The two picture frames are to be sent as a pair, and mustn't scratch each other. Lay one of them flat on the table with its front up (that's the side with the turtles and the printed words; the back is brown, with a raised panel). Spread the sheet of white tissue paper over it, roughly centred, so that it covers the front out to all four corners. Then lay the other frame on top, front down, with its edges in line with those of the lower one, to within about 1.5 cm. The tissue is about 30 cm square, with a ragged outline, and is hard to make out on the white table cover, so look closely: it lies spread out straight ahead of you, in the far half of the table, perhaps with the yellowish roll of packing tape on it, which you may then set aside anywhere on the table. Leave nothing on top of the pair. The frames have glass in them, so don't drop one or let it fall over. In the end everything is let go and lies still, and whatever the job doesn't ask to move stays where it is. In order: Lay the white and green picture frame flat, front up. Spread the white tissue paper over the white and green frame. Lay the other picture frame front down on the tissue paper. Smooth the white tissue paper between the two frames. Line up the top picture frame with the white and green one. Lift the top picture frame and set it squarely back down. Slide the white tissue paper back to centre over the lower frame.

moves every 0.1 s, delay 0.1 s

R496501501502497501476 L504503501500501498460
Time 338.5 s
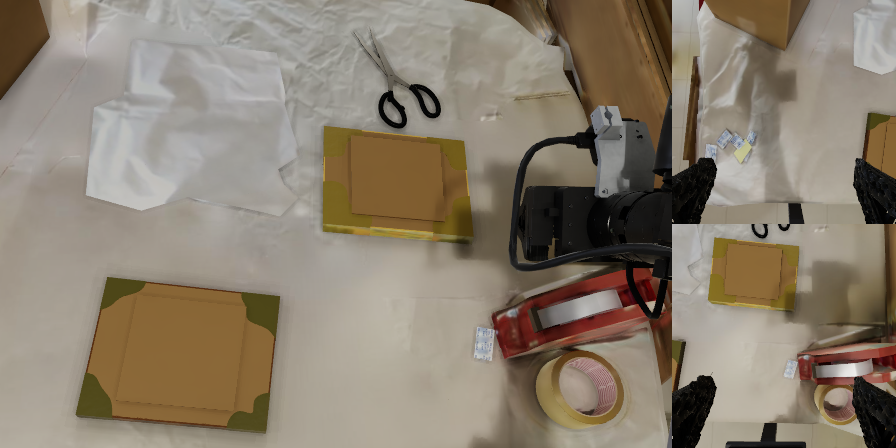C562 R579646326496588547600500508094 L402645311496588548600501508094

R492503502503493501476 L507506502500501496460
R484509501506487502488 L513513503499503492460
R476511499509482504500 L518516505499503489460
R468514494511476506500 L525521507499505486460
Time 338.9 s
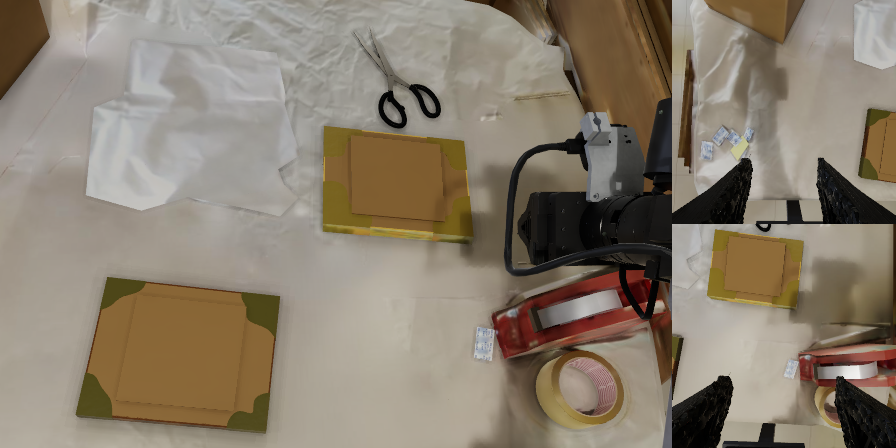C562 R578651325494589545599501512071 L403649310498589545600498508036

R463514493513473507500 L529523509499506484474
R470507497512478505500 L525515508500505487491
R469508498511478506500 L527516509500505486500
R467511497512476506500 L530521510499506484500
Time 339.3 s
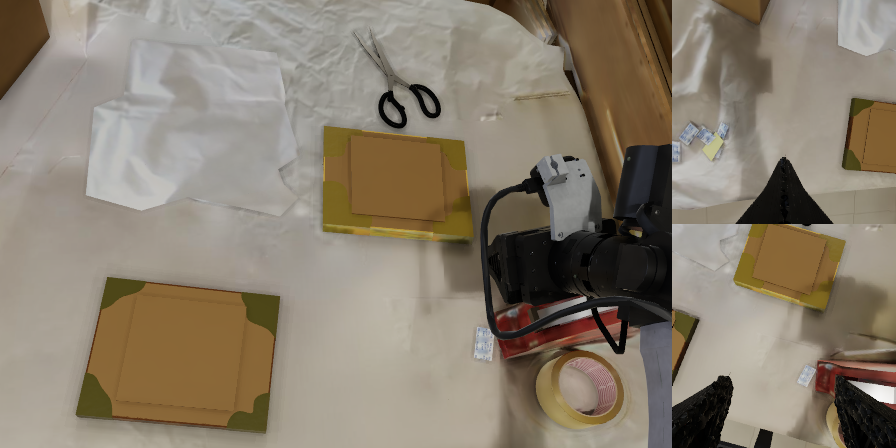C562 R571658322481586547595504531071 L409657311510591540599487505000

R472510496509480506500 L526520508499506485500
R470510494510479506500 L528522509498506484500
R468510495512477507500 L531524510498506483500
R471509495510480506500 L527519508499505485500
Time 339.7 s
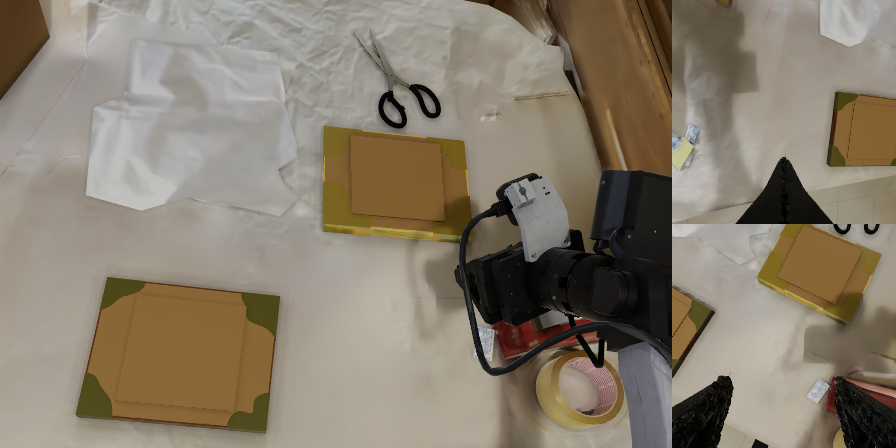C562 R564665320470583546588506547071 L415664312522591536597476502000

R470510494510479506500 L529522508498506484500
R467511494511477507500 L531523509498506482500
R472509494510480507500 L528519507498506485500
R470509493510479507500 L530522507497506484500
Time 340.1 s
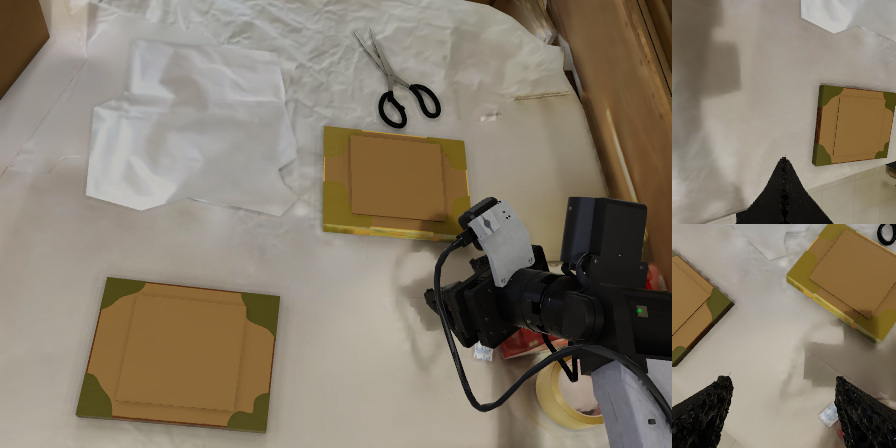C562 R557673317459581542578507562071 L421674313535589529593464499000

R468510494512477508500 L532522508498506482500
R471508493510481507500 L528518505498505484500
R470510492510480508500 L529521505497506483500
R468510493512478508500 L532522506497506482500
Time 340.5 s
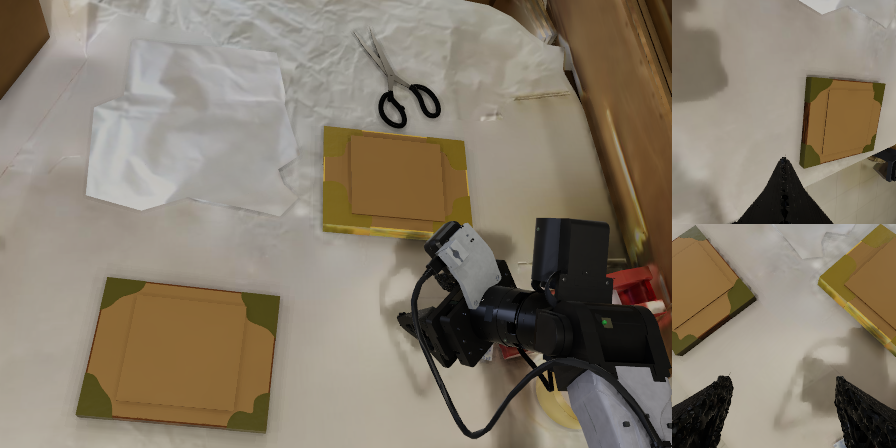C562 R550680314449577538566507575071 L427682313546586523588453498000

R472507493510481508500 L528517505497506484500
R471509492510479508500 L530520504496506483500
R468510493511477509500 L531521505497506481500
R472509492509480508500 L528517503497505484500
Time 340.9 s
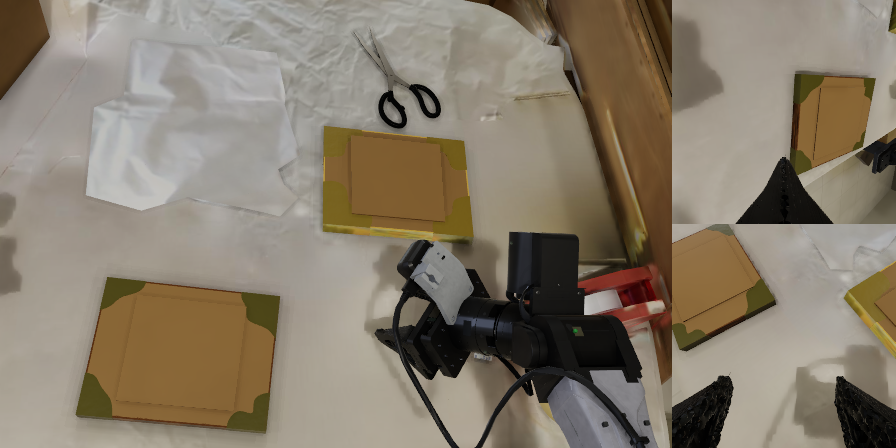C562 R544686312440573533552504585071 L434690315557581517582443497000

R470513491508479508500 L530521502496505483500
R468515492510478509500 L531521504497506483500
R472512492508481508500 L527516502497505485500
R471514491507480509500 L527519501497504486500
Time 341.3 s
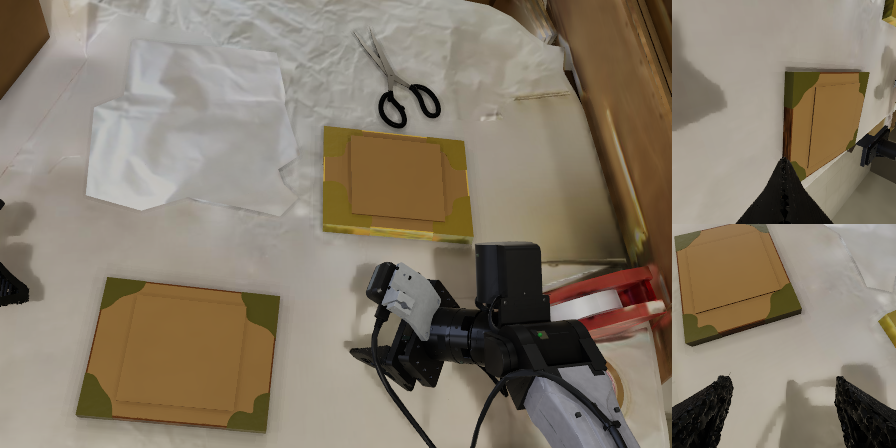C562 R537693309433570524535502594071 L440699315566574510575434497000

R468513492509478510500 L527519502498503486500
R473510492507482509500 L523515501498503488500
R473514492507482509500 L522518500497502489500
R471514494508483509500 L522518500497502490500
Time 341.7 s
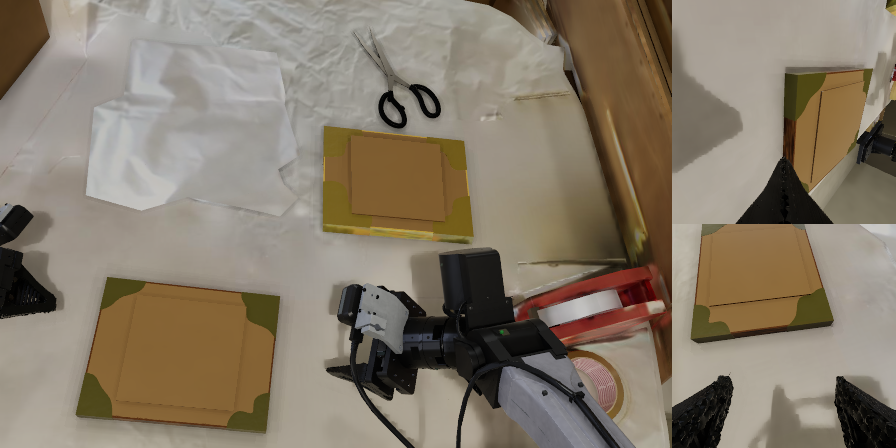C562 R530700307427567515520499598071 L445707316571570506570429496000

R468523492506484508500 L523520498497502491500
R469524493504487508500 L521519496496501492500
R477512498504491508500 L516511497498500493500
R481508501503495507500 L512506498498500494500
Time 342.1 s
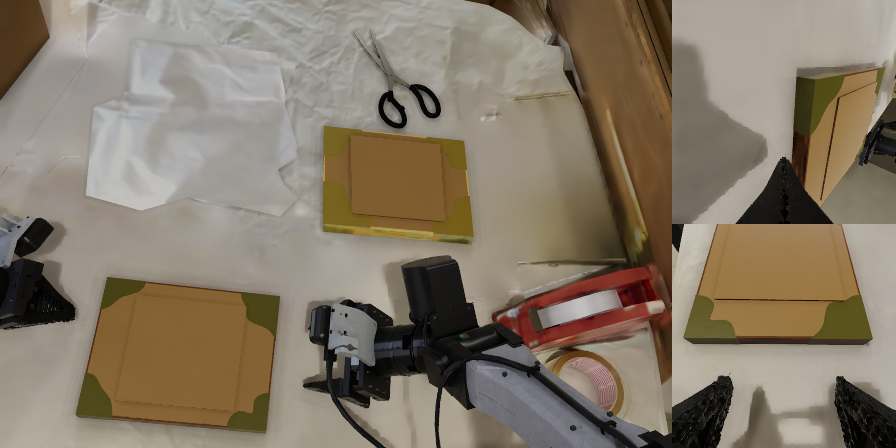C562 R523710304424565506506497600071 L449715316573568504568427497000

R484507499501497507500 L511505497498501494500
R486510494498497505500 L511505495497501494500
R490510493497498504500 L511505493497501494500
R492507494497498504500 L510504493497501494500
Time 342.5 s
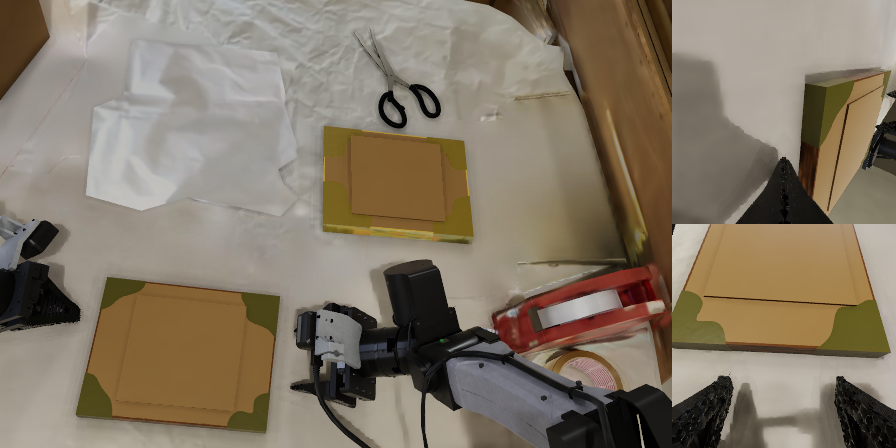C562 R519715305423564506503495600071 L450717316573568505568427497000

R494506494497499504500 L510503493496501494500
R495505493497499503500 L509503493496501494500
R496505492496498503500 L508504492496501495500
R496505493496498503500 L508506491495501496500
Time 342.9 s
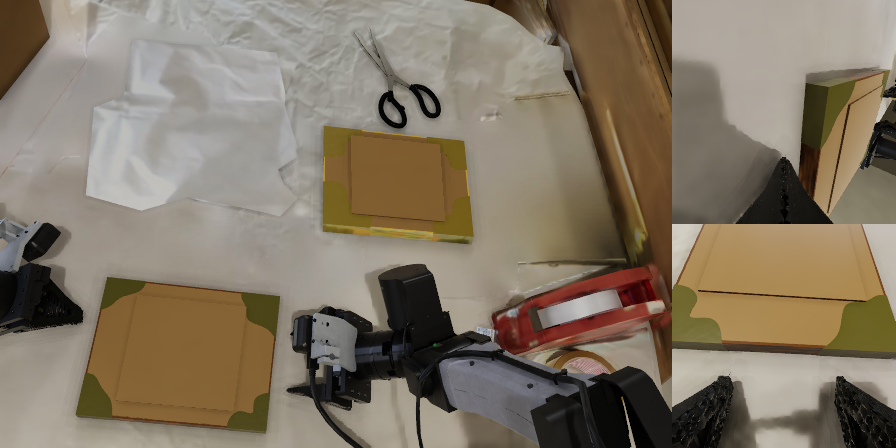C562 R519717305423563506503495600071 L451718316575566505566425497000

R497506492495498502500 L507506491495501496500
R499508491495499501500 L507507491495501497500
R501509490495499500500 L506508490495501497500
R502509490495499499500 L506508490495501498500
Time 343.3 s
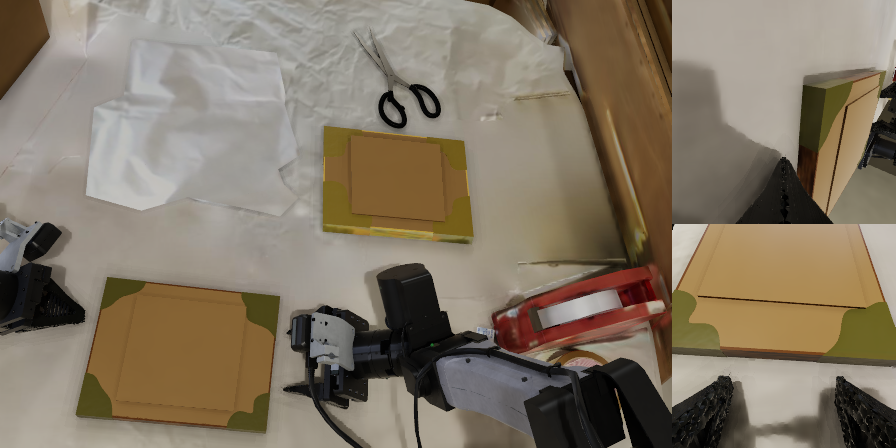C562 R517717305421561505502495600071 L452718316576565505565424497000

R502509490495500499500 L505508490495502498500
R503509490495500498500 L505508490494502498500
R503509490494500498500 L505508490494502499500
R503509490494500498500 L504508490495502499500
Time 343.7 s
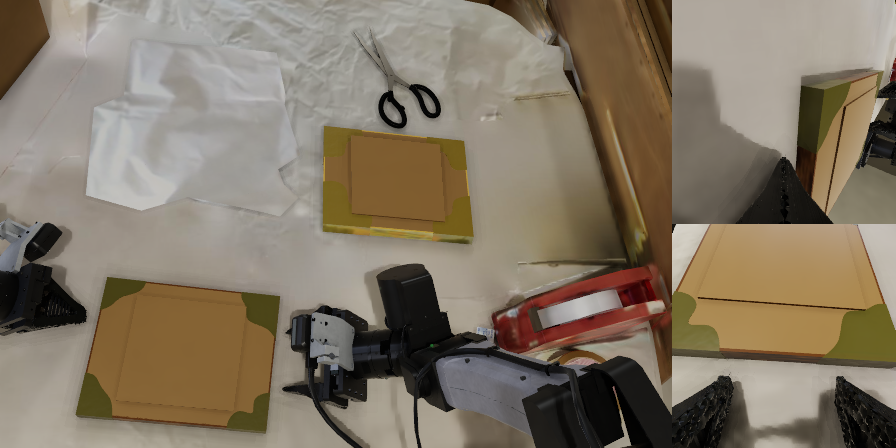C562 R517717305420560505502494600071 L452718316577564505564423497000

R503509490495500498500 L502508491496502500500
R503509490495500498500 L501507492497501501500
R503508492496500497500 L500507493497501502500
R503508492496500497500 L499507493497501503500
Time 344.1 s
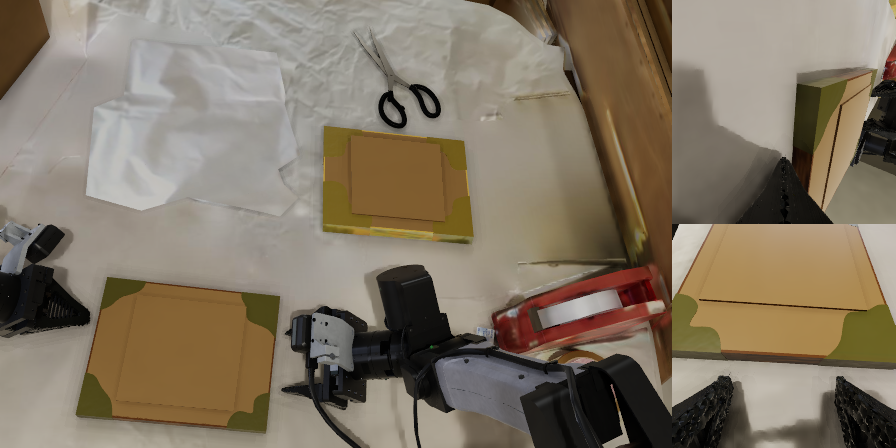C562 R517717304420559505502495600071 L453718316579561504561421498000

R503508493497499497500 L499507494497501503500
R504508493497499497500 L499507494497501503500
R503507493497499497500 L499506494498501503500
R504508493497500497500 L499506494498501503500
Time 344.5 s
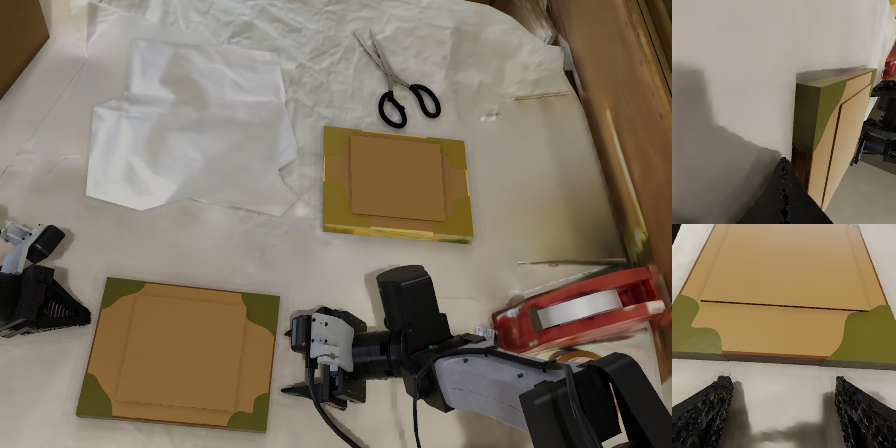C562 R517717304419559504502496600071 L453718316579561503561421498000

R504508493497500497500 L499507494498501503500
R504507493497500497500 L498507494498501503500
R504507493497500497500 L498507494498501503500
R504507493497500497500 L498507494498501503500
R504507493497500497500 L498506494498501503500
R500503495497502497500 L502501493497502503500
R495498497496504496500 L506495492496503503500
R491496497497504497500 L511494493497504503500
R488494500500504499500 L512494495498505502500
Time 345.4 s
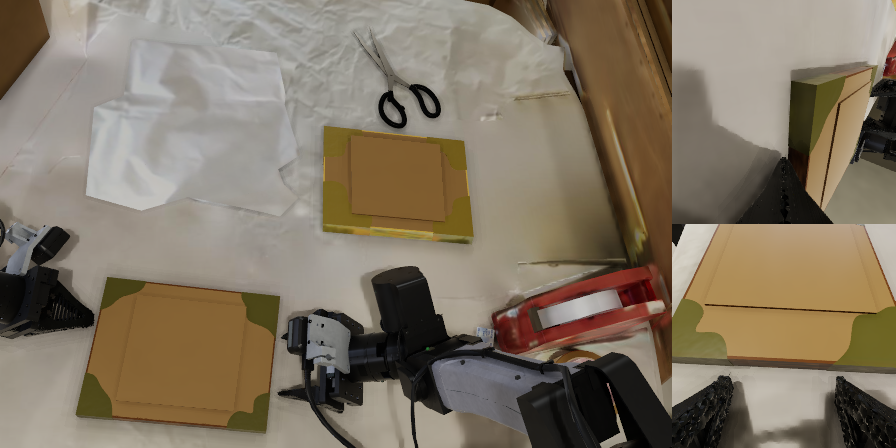C562 R515717303420560502502499600071 L455718315579561501561421497000

R489490504502503502500 L510492496498503500500
R489488505503501503500 L511491496498503498500
R487485509505499505500 L510489500500502497500
R483481515507498506500 L510488504501501496500
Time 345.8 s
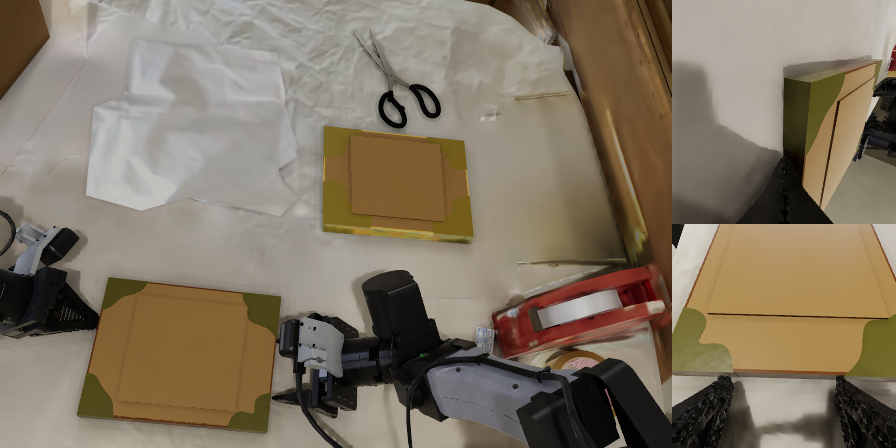C562 R514717302421561503504500600071 L456718314578563499563422496000

R480482520507497506500 L506488509501499496500
R477482526507496506500 L502488514501497496500
R473483533506494506500 L498488521501495495500
R471483535506493506500 L496488524500494494500
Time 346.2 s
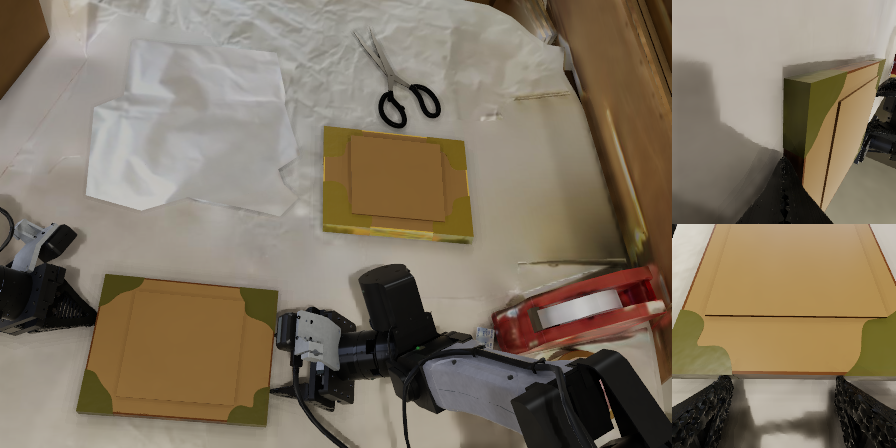C562 R513717305421561503504500600071 L455718316577564501564423497000

R471483536506493506500 L496488526500494493500
R472484535506493506500 L498488525500494492500
R500500500500500500500 L500500500500500500500
R500500500 L500500500500500500500
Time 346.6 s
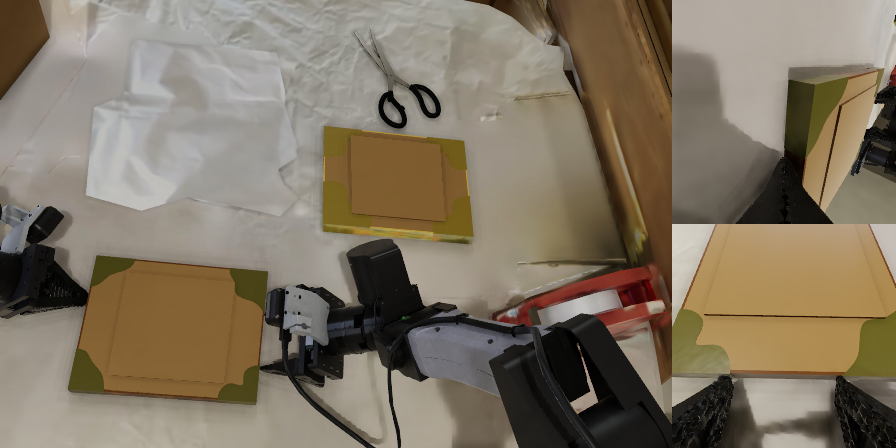C562 R510717311421561502502500600071 L451718322576564505564423501000

R502498493 L505500494
R501499496 L505500494
R501499496 L504500494
R501499496 L503499495
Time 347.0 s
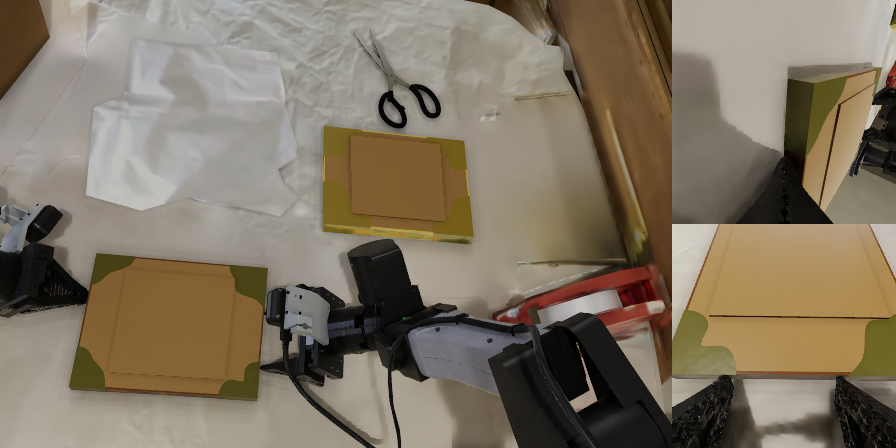C562 R510717311420561502502499600071 L452718323577563506563423501000

R501499496 L503500495
R504499493500497499500 L502497493
R506499490499495498500 L501495491499500501500
R508496491499493498500 L500493491499499501500
R510494492499491498500 L500492491
R511493495499492498500 L499491491
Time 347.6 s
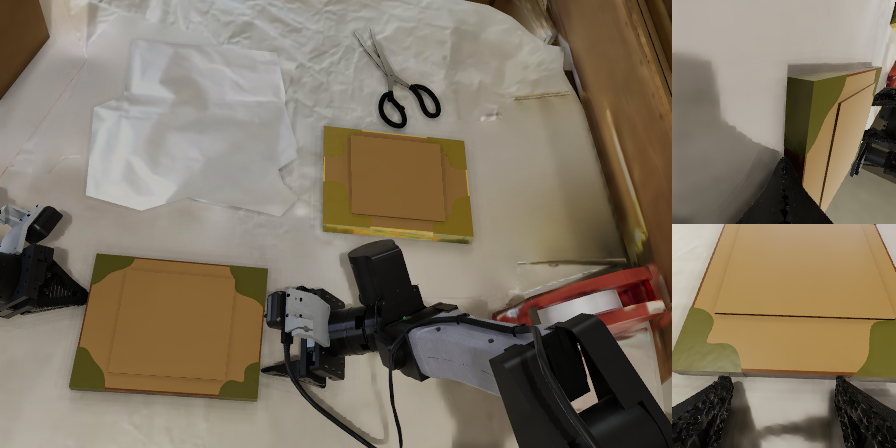C562 R510717310421561500499499600071 L452718322577563506563423500000

R509491499500494499500 L499491493
R506489504501496500500 L499491494
R504488507 L499491494
R502488508 L499491494
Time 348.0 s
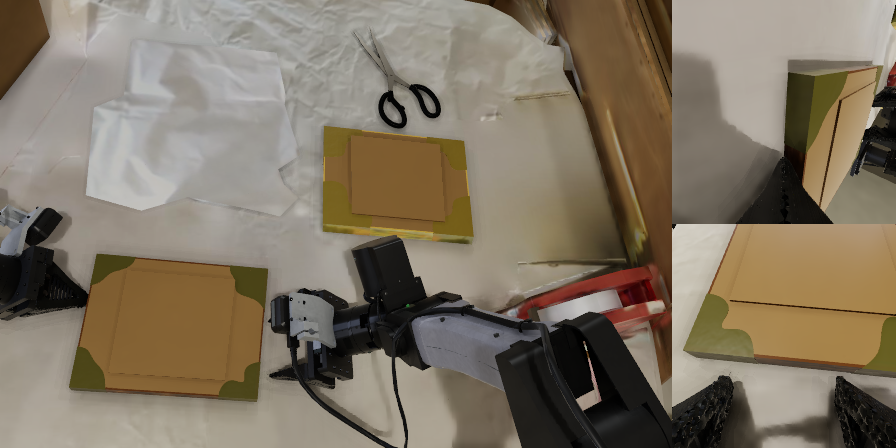C562 R512717309423563495493500600071 L452718322577564506564423501000

R501488508 L499491494
R499488508502500503500 L499491495
R499488509502501503500 L500491498
R499488508502501503500 L501492501
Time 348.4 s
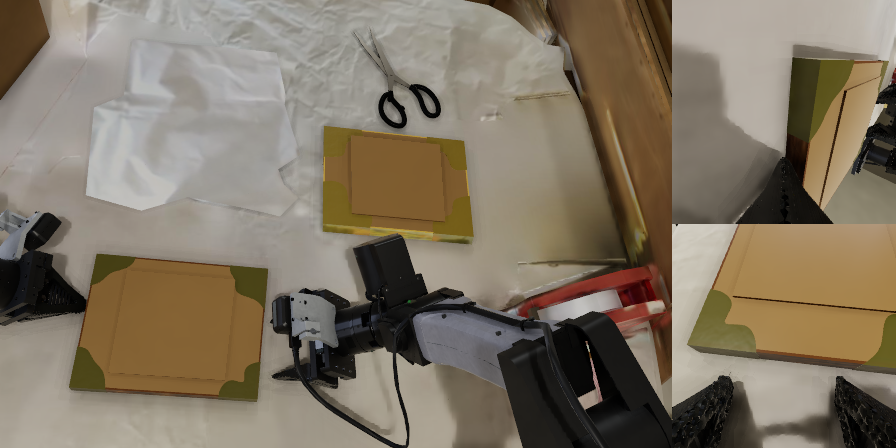C562 R513717308423564494492500600071 L451717319576565504565424502000

R499488509502501503500 L501492503501499497500
R498488508502501503500 L502494504502499497500
R497488507502500503500 L502495504502499497500
R496489506503499503500 L502495504502500497500
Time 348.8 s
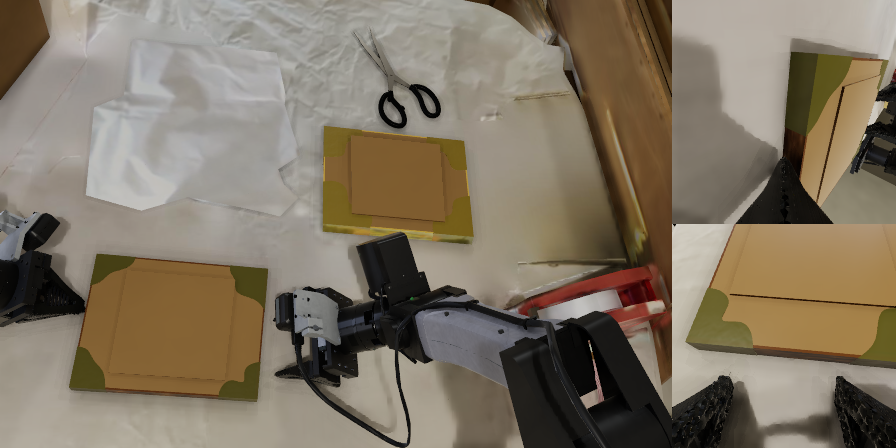C562 R514717309423564494493501600071 L451717319575566504566425503000

R496490505503499503500 L502496503502500497500
R496492503503499503500 L501497503
R497494501502499503500 L501498503
R497496500 L500498503
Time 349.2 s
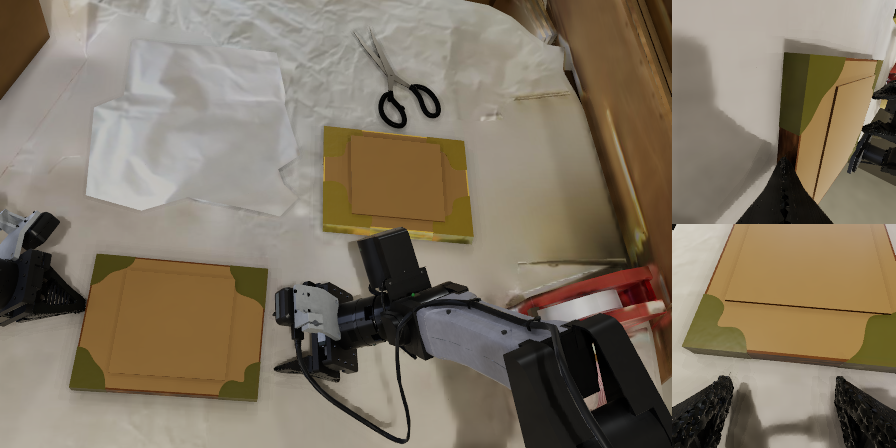C562 R513715310423563495494500600071 L452716319576564505564424503000

R498497500 L500499503
L500499503
L500499503
L501499502
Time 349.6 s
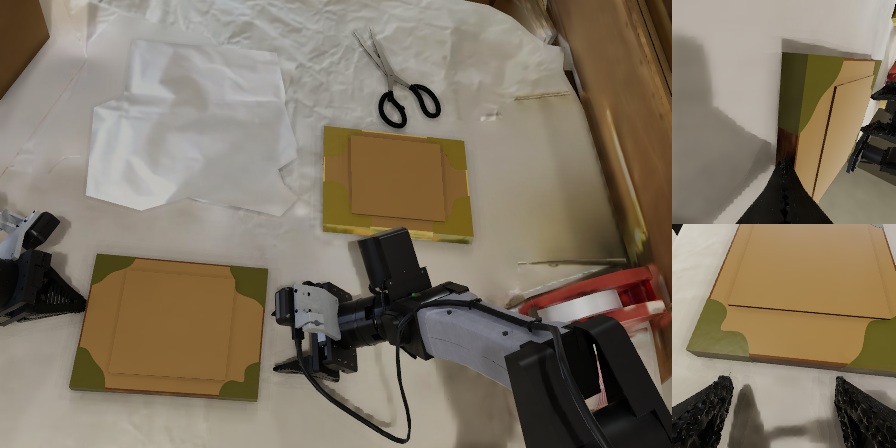C562 R513715310422562494493500600071 L452716319577564505564423503000

L501499503
L500500502
L500500502
hold
R495504505 L502502505500501501500
R491508509502501501500 L502504509
R488506508502500501500 L505502509500502500500
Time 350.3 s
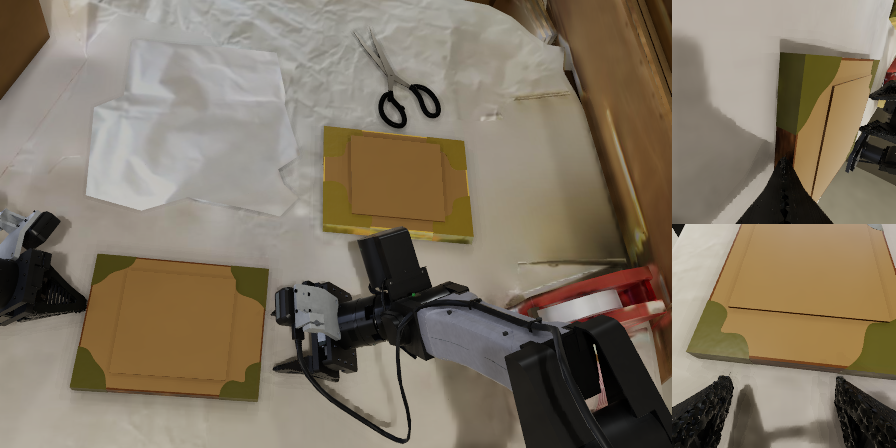C562 R513714310421562495493499600071 L452715320577564505564423502000

R488506506501500502500 L509503504499503499500
R487501502500498503500 L512505497497504497500
R486498502500498504500 L514505494496504496500
R485495501500497506500 L512504495496503496500
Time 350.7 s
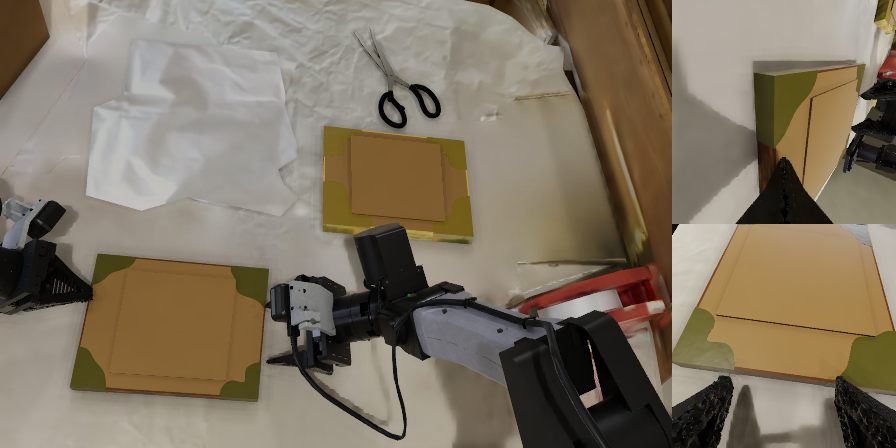C562 R510713313420559497491494599071 L454713322579561505561421499000

R485493501501496507500 L511503496497503496500
R488492501502495508500 L508505497497502497500
R490492501504494509500 L505507498497501499500
R494494500506493509500 L503509498497501500500
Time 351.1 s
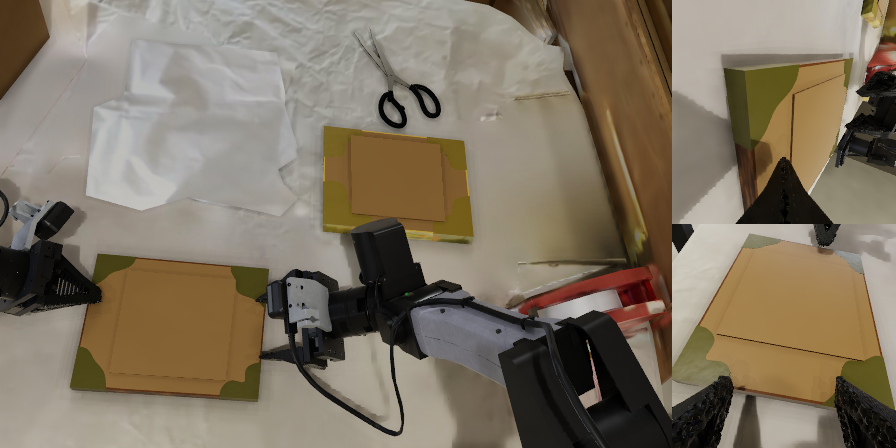C562 R507710313416554496488489599071 L457711321582557503557418498000

R497495500508492509500 L502510498497501501500
R499497499509492509500 L502510497496501501500
R501499499509493508500 L501511497496501502500
R501500500509494508500 L501509498497501502500
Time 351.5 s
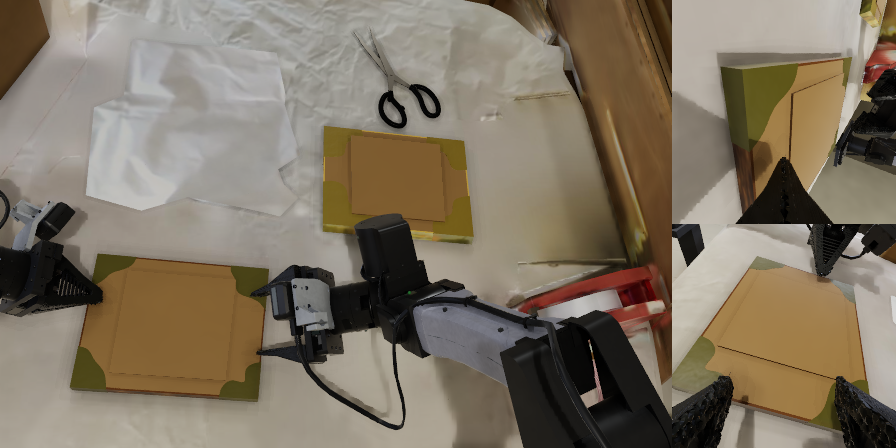C562 R506706314411546494483479596071 L457712321582557503557418498000

R501502500509494508500 L500505500
R500502500511497508500 L499502501
R499502500512499508500 L498502500
R499503500512502507500 L498503499
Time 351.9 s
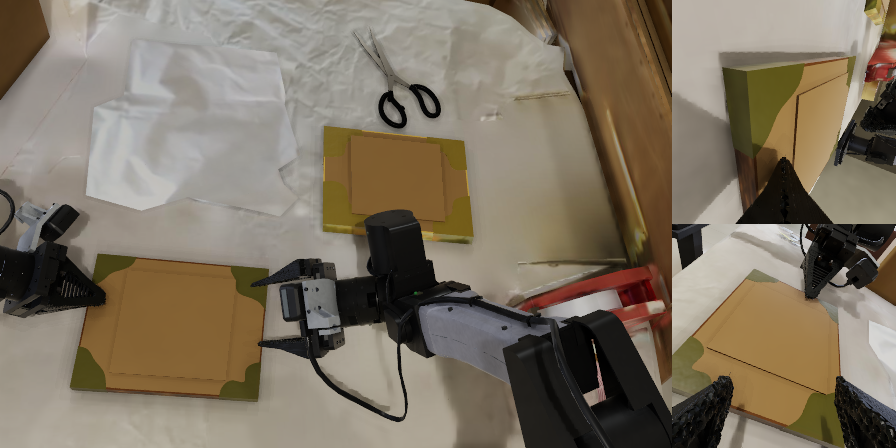C562 R506703315408539495481465592071 L458713321582557501557418499000

R498500504513504507500 L498503498
R496498505509510506500 L498503499
R495498506504515505500 L499502499
R494498507501519504500 L499502499
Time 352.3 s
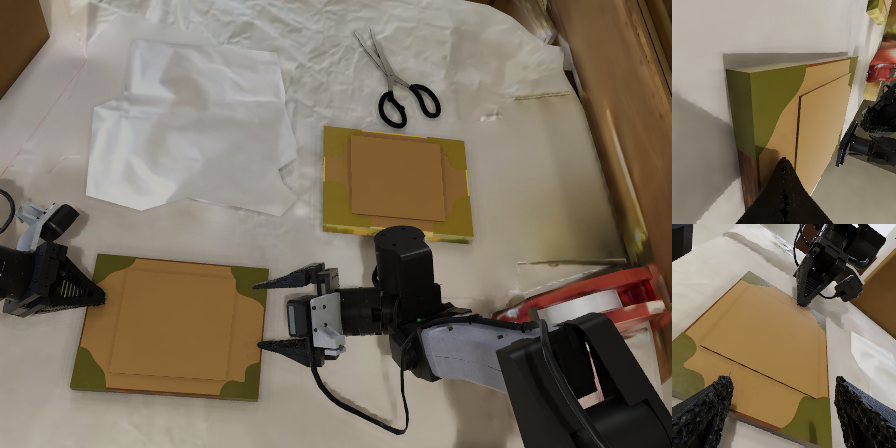C562 R506702315405532502486453587071 L458713321582557501558418498000

R493496509501521504500
R493494510502522504500
R495494511502523504500
R495493512501523505500
